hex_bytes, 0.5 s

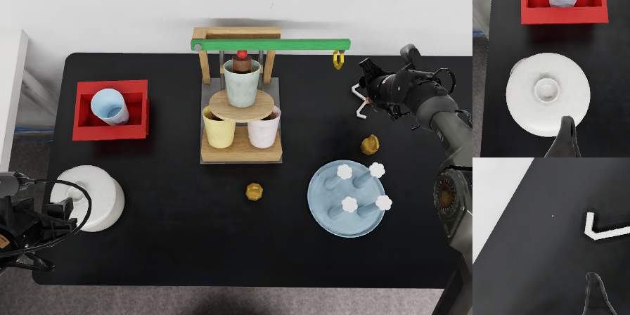R 308 761 388, -1 90 44, 55 37 -75, 33. L -287 561 89, 3 85 53, 100 -3 -1, 57. Camera 859, 0 96 28, 100 0 0

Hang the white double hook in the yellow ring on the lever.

8D784488E6E66F1A93AAA81E6D06DE8B28527276B8
